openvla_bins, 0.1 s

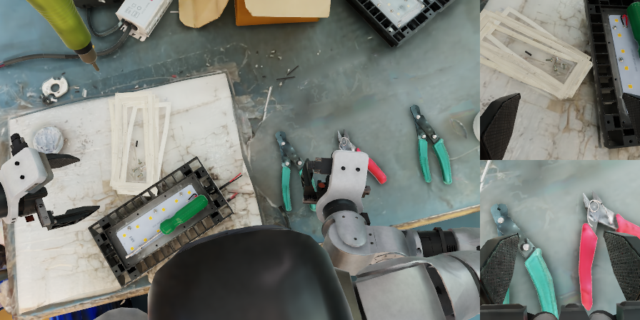R 146 8 629, 4 -61 79, 100 8 1, 63. L -239 36 575, 68 -14 72, 48 83 -29, 82. Camera 663, 0 -21 -98

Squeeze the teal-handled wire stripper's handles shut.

124 129 129 126 127 123 205 128 128 128 128 128 128 255
